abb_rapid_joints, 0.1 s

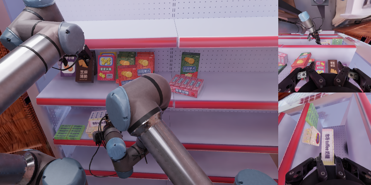R joints 139 -33 109 -237 -116 100, 455 268 -161, 90 35 -28, 27 7 96, 42. L joints 71 -126 113 -104 -82 -15, 377 332 206, 48 -1 -88, 2 100 -1, 87. Camera -344 -3 540, 83 10 -54, 9 -99 -4
T_ROB_R: MoveAbsJ [139.3,-33.2,108.5,-237.4,-116.4,100.5], vmax, fine, tool0;
T_ROB_R: g_MoveTo 41.9;
T_ROB_L: MoveAbsJ [71.2,-126.3,113.0,-103.6,-81.7,-15.5], vmax, fine, tool0;
T_ROB_L: g_MoveTo 87.4;

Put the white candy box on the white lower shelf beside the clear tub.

T_ROB_R: MoveAbsJ [136.0,-24.3,90.0,-227.2,-123.1,107.9], vmax, fine, tool0;
T_ROB_R: g_MoveTo 2.8;
T_ROB_L: g_MoveTo 87.5;
